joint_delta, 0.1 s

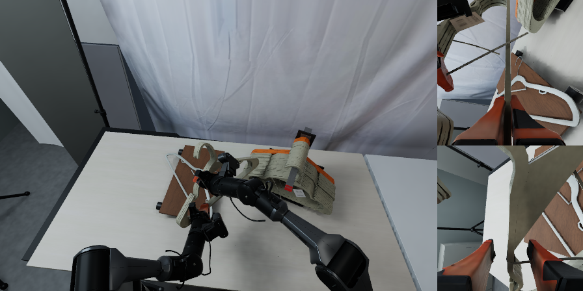R joints 48 103 -89 24 28 41, 326 129 267, 42 71 -57, 4 -64 -77, 43. L joints -62 81 -28 95 57 -70, 274 107 180, 94 -8 -32, -33 -38 -86, 6. Camera -95 46 946, 66 4 -75, 9 -100 2

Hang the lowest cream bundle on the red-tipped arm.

R500500500500500500496 L500500500500500500494
